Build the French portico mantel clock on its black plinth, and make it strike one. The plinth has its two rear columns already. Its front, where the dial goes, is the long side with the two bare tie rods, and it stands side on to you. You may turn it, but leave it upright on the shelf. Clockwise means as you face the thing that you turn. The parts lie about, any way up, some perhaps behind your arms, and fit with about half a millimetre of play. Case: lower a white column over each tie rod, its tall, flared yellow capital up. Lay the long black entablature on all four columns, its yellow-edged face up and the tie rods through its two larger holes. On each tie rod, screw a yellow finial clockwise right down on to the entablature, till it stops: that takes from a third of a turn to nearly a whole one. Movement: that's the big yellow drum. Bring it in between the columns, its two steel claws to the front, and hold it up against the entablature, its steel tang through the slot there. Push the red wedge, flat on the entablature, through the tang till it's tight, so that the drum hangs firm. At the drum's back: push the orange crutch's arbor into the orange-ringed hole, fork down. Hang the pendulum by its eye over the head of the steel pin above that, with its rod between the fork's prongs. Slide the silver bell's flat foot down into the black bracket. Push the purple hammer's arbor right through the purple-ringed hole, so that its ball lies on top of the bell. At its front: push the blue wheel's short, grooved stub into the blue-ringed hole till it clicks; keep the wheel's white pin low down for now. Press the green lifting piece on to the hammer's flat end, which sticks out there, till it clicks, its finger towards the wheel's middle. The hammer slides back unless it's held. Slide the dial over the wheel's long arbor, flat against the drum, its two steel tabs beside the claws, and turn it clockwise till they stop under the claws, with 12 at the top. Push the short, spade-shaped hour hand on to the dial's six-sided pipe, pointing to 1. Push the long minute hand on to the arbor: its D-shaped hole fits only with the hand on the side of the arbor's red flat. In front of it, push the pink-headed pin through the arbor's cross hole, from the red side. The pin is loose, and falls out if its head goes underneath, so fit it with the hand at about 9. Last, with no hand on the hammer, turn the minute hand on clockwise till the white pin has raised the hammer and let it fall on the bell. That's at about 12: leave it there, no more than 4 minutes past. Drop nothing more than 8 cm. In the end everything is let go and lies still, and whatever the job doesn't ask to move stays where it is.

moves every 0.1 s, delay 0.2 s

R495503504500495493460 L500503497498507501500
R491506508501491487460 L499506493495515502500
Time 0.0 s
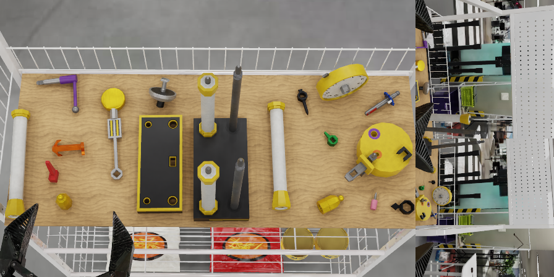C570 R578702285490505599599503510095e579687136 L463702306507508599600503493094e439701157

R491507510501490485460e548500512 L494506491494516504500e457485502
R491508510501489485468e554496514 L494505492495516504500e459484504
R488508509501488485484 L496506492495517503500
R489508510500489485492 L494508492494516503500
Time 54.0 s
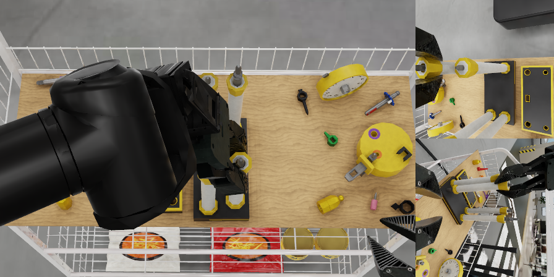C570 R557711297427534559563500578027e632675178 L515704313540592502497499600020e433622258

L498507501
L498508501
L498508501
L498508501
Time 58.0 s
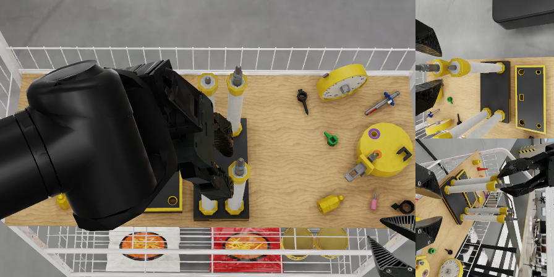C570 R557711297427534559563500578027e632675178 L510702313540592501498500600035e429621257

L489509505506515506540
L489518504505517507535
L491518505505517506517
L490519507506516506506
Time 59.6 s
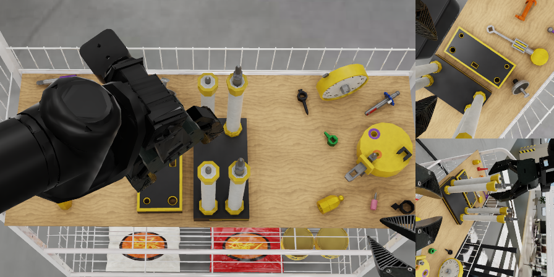C570 R557711297427534559563500578027e632675178 L493724322510599510581486556079e433625259

L486517509507516508500
L487518508506516507500
L490518507506517506500
L490519506505517506500e534482502
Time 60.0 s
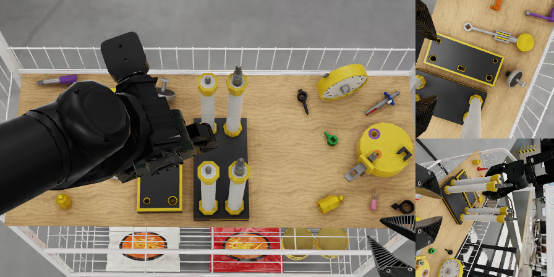C570 R557711297427534559563500578027e632675178 L489732325504598517594491533079e439623260

L488515507505515507500
L486509508505509506500
L491509505503505504500
L497509503501503502500
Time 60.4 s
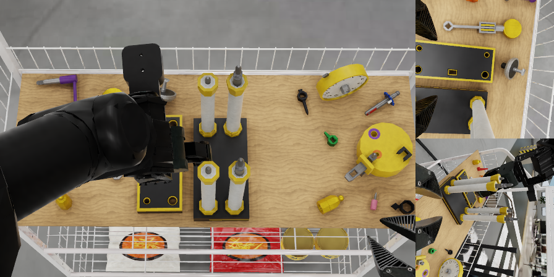C570 R557711297427534559563500578027e632675178 L486739327501597523599496511079e450619261

L498509503
L497508503501502501500
L499508502
L499508502501502501500
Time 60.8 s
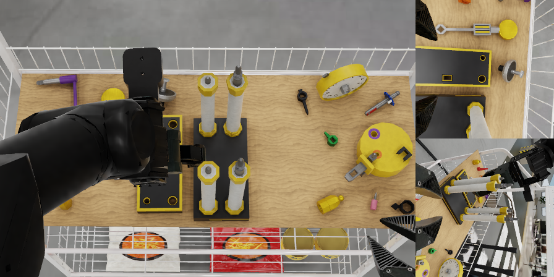C570 R557711297427534559563500578027e632675178 L484742329500597525600498507079e453620261

L498508503
L499505502500502501500
L499502501
L500501501
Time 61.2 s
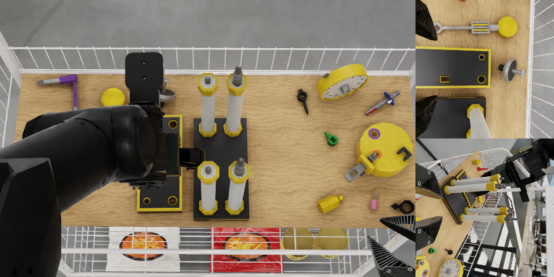C570 R557711297427534559563500578027e632675178 L484745329500597526600499505079e456621262

hold
hold
hold
hold
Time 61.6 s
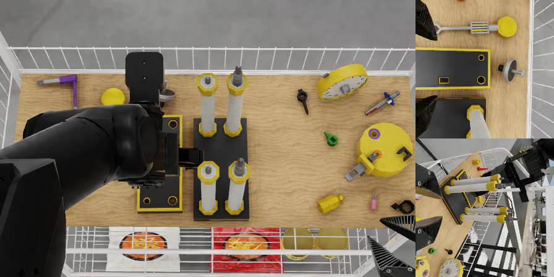C570 R557711297427534559563500578027e632675178 L484745329500597526600499504079e457622262

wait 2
L501509502
L501519504
L500521504
L499517504500497499500
L500509503
L501503501
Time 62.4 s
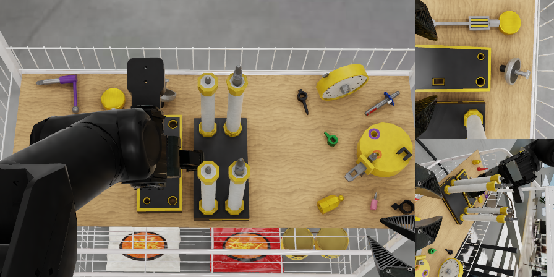C570 R557711297427534559563500578027e632675178 L484752331500597526600499506079e458628262

L501499501
hold
hold
hold
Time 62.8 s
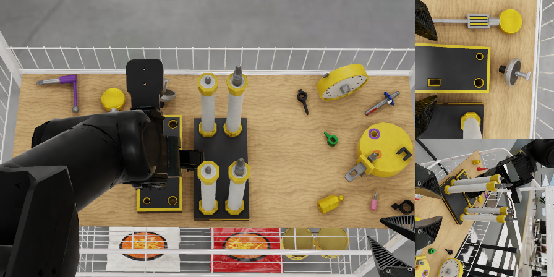C570 R557711297427534559563500578027e632675178 L484753331500597526600498507079e457629262

L499487497500499499500
L498475495500497499500
L496476498502491495500
L496485498503486491500
L493490496503484491500
L496490497503484491500
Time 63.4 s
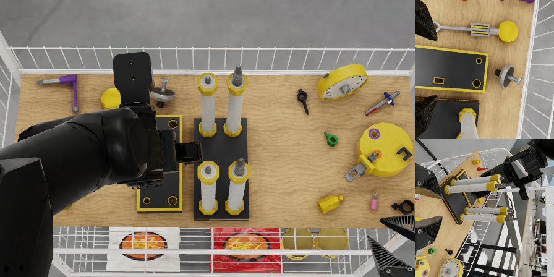C570 R557711297427534559563500578027e632675178 L483746331503596528598493516079e453621261

L496490497503485490500
L495490498503485490500
L496492499502484492500
L498494499502484492500
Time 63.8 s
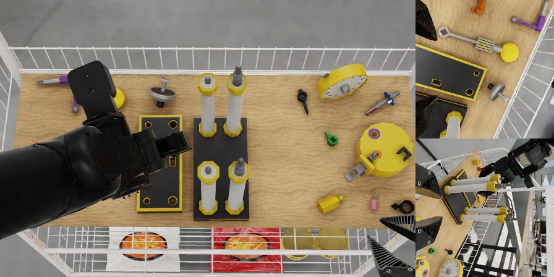C570 R557711297427534559563500578027e632675178 L480741330508593535590478538079e444617260

L500497498501483493500
L500500498499482494500
L503501498498483494500
L501502498498483494500e489513500
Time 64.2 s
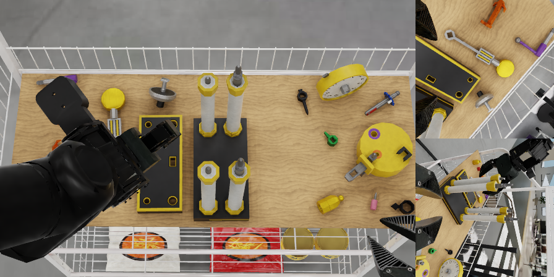C570 R557711297427534559563500578027e632675178 L479739331508591540574468559079e439616258

L502502498498482494500e489514501
L502503497497482494500
L503501499498483494500
L501501501499482494500
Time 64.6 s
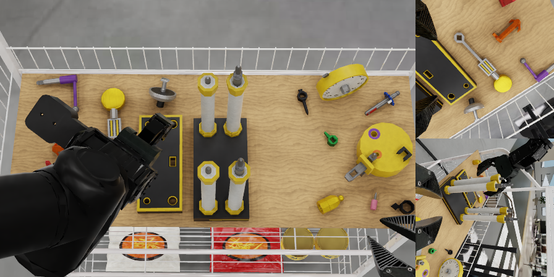C570 R557711297427534559563500578027e632675178 L479740330505592539553464577079e436620259

L501501501499482494500
L501501501499482495500
L500500502499482495500
L502501501499482494500e498515501
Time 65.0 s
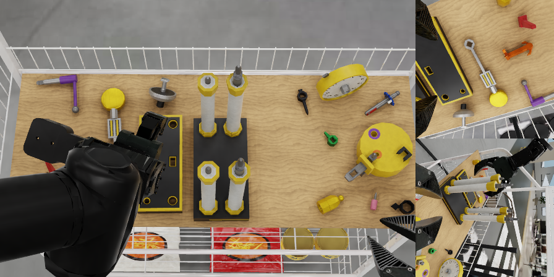C570 R557711297427534559563500578027e632675178 L479740329503592538527463589079e436624259

L502501502499482494500e498516501
L501502501498482494500
L501500502499482494500
L500500502499482494500
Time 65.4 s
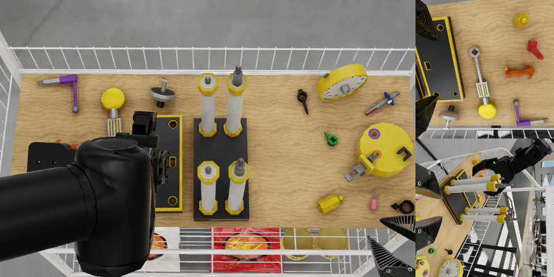C570 R557711297427534559563500578027e632675178 L480741329500593536500464593079e436629260

L500501501498482494500
L499501502499481495500
L500501502499481495500
L502501501499482494500
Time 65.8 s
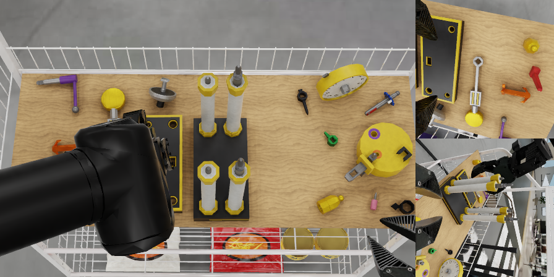C570 R557711297427534559563500578027e632675178 L480741329498594534472467590079e437634260

L501501502499482494500
L500501501498482494500
L500501501498482494500
L500501502499481494500
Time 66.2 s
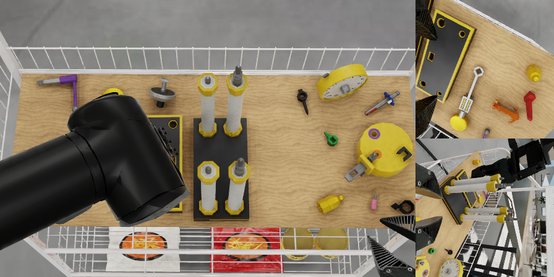C570 R557711297427534559563500578027e632675178 L480742329497595532446472579079e438639260

L500502501499481495500
L500502501498482495500
L500502501498482494500
L499501501499481494500e498516497
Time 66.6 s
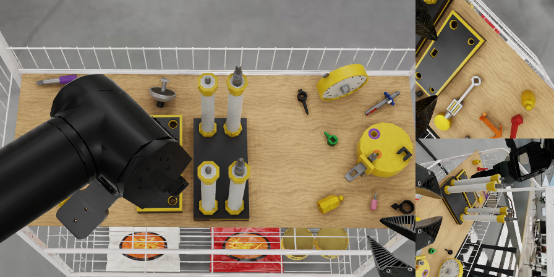C570 R557711297427534559563500578027e632675178 L480742329497596529425478562079e439644260

L498502501499481494500e497516496
L499503499498482494500
L499502501498482495500
L498502501498481494500
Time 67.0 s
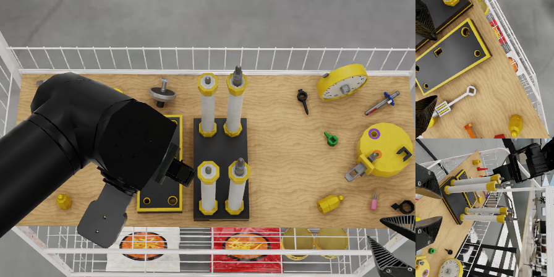C570 R557711297427534559563500578027e632675178 L481742329497596527409486540079e438650259

L498502500498481494500
L498502498498482495500
L503500493495485497500
L505498489492490498500
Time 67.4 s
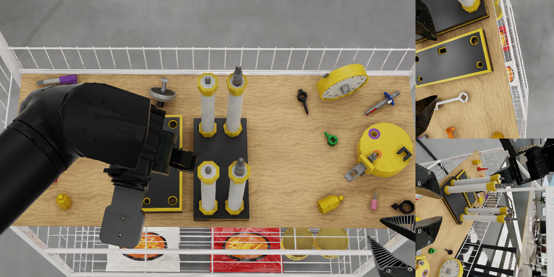C570 R557711297427534559563500578027e632675178 L481743329499597524401495514079e437654258

L506497492493493498500
L500498497497496500500
L500502498498498500500
L502505497
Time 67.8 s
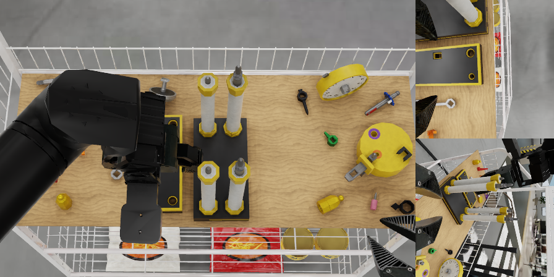C570 R557711297427534559563500578027e632675178 L483742326499599515400499501079e439655258

L502507496498499500500
L502508496497498500500
L502507496497498500500
L500506497
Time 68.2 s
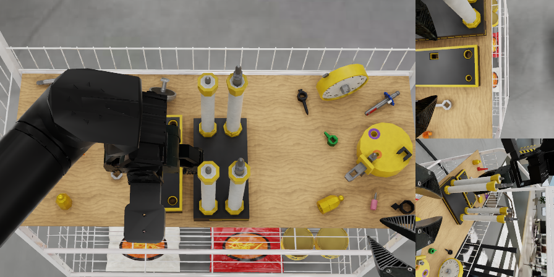C570 R557711297427534559563500578027e632675178 L484743325499599512400499499079e440656258

L499503498
hold
hold
hold
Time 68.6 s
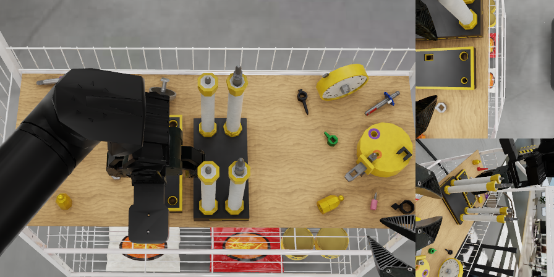C570 R557711297427534559563500578027e632675178 L484745324499599510400499498079e442657258

L500510501
L500519502
L499521500
L497518501
L498513501
L499510500
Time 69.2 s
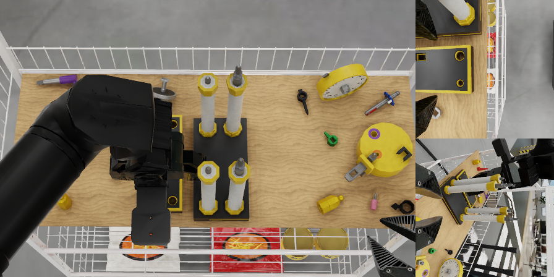C570 R557711297427534559563500578027e632675178 L485751325499599511400500498079e446658258

L499506500
L499505500
L499503500
L501502499
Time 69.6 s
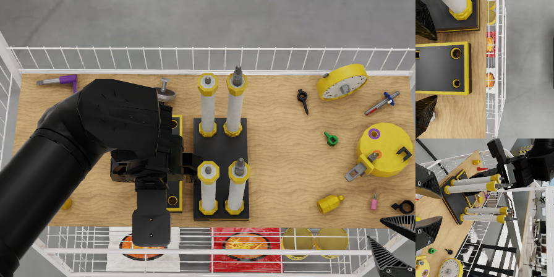C570 R557711297427534559563500578027e632675178 L484755325499599511400499497079e448659258

L501502499499500500460
L501502499499500500460
L501501500500500500460
L501500500500500500460
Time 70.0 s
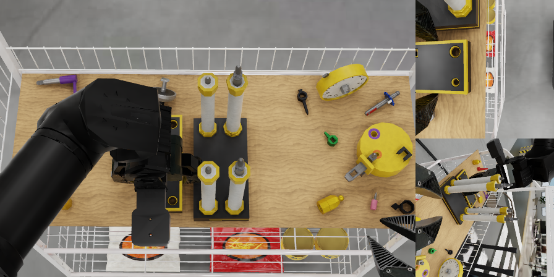C570 R557711297427534559563500578027e632675178 L484755325499600510400499497072e450659258

L501500500500500500460
L501500500500500500460
L501496498
L501491497
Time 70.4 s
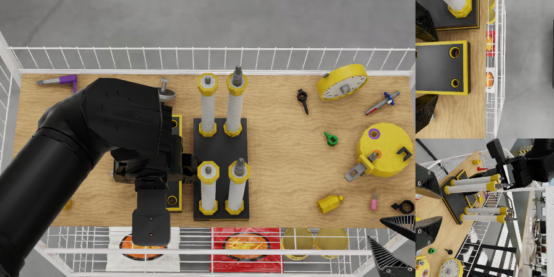C570 R557711297427534559563500578027e632675178 L484756325499600510400499497070e449659258

L502482496
L503476494
L503484496
L503495499
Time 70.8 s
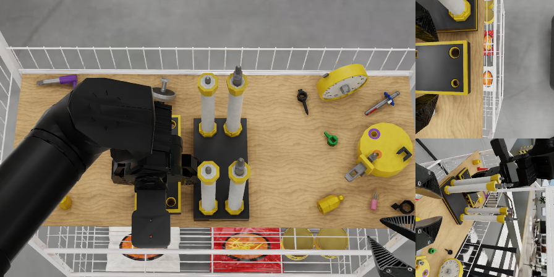C570 R557711297427534559563500578027e632675178 L484751323498600509400498497070e445658258

hold
hold
hold
hold
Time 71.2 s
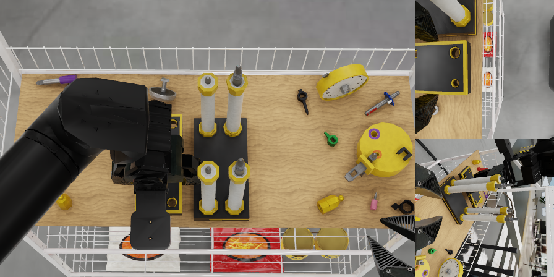C570 R557711297427534559563500578027e632675178 L484748322498600510400499497070e441658257

hold
L496483501
L491467501
L484456504
L482455502
L491453502502500500490
L503452502
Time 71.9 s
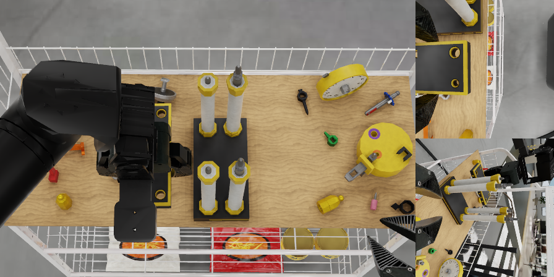C570 R557711297427534559563500578027e632675178 L479735322498600509400499497070e435654257

L515451501
L518450502502501500490
L524452501
L527454501
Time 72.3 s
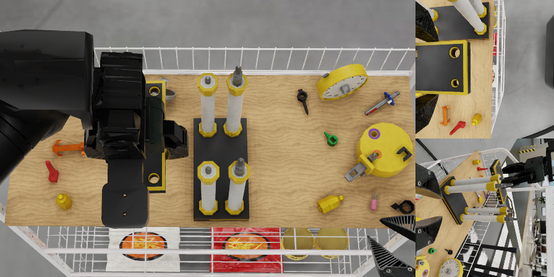C570 R557711297427534559563500578027e632675178 L481716322498599510400499496070e432647258

L532459501502500499490
L537464502e523474507
L540471500e528472506
L538474502
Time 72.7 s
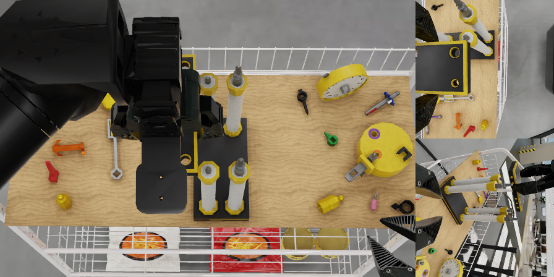C570 R557711297427534559563500578027e632675178 L493698322499599512400500496070e438639260

L523489502
L509500501
L502505502e502491500
L505506500e504489500
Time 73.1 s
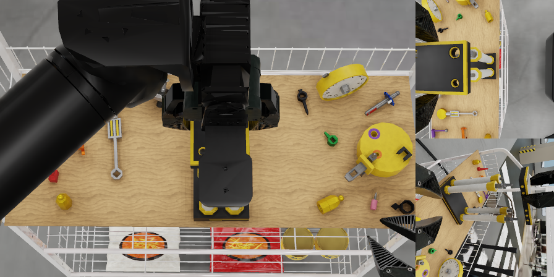C570 R557711297427534559563500578027e632675178 L506690323499599513400500497070e448632262

L503503502
L502504501
L502502500
hold
